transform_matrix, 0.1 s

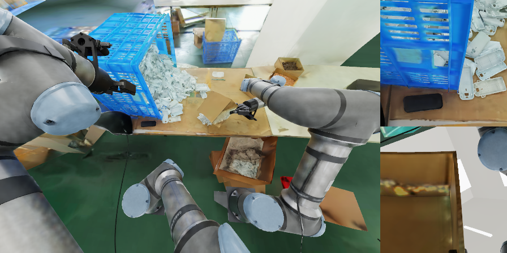R 478 -185 190, -44 89 7, -82 -44 37, 4. L 370 312 437, 50 3 -87, 3 -100 -2, 87. Camera 58 18 758, 48 6 -88, 7 -100 -3
right matrix: -0.365 -0.818 -0.444 0.478 -0.106 -0.437 0.893 -0.185 -0.925 0.373 0.073 0.190; gripper: 0.004
left matrix: 0.868 0.027 0.496 0.370 0.016 -0.999 0.027 0.312 0.496 -0.016 -0.868 0.437; gripper: 0.087

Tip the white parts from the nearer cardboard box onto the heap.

right matrix: -0.316 -0.811 -0.493 0.493 -0.442 -0.334 0.833 -0.154 -0.840 0.481 -0.253 0.240; gripper: 0.000
